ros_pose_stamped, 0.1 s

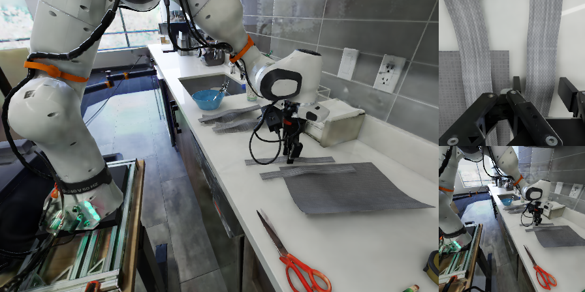R 629 10 19, -3 0 -100, 23 97 -1, 48. Camera 275 -537 475, 16 82 -55, 97 -22 -4
pose: {position: {x: 0.6286, y: 0.0099, z: 0.0186}, orientation: {x: -0.114, y: -0.993, z: 0.002, w: 0.015}}
gripper: {position: 0.0480}

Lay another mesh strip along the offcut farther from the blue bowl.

pose: {position: {x: 0.6331, y: 0.0091, z: 0.0165}, orientation: {x: -0.115, y: -0.993, z: 0.003, w: 0.002}}
gripper: {position: 0.0477}
